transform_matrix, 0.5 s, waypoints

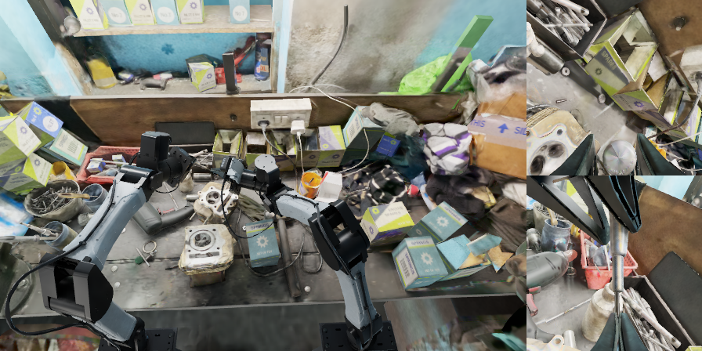R 449 99 195, 34 94 -8, 89 -29 35, 3. L 453 168 238, 68 -32 -66, 41 -58 71, 26. Camera -98 -24 965, 57 -3 -82, -3 -100 1
right matrix: -0.302 0.891 0.340 0.449 0.191 -0.293 0.937 0.099 0.934 0.348 -0.082 0.195; gripper: 0.003
left matrix: 0.607 0.415 0.678 0.453 0.752 -0.575 -0.322 0.168 0.256 0.705 -0.661 0.238; gripper: 0.026

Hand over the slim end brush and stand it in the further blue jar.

right matrix: -0.300 0.893 0.336 0.449 0.191 -0.289 0.938 0.099 0.935 0.346 -0.083 0.194; gripper: 0.034
left matrix: 0.607 0.411 0.680 0.453 0.752 -0.573 -0.325 0.167 0.256 0.709 -0.657 0.239; gripper: 0.000
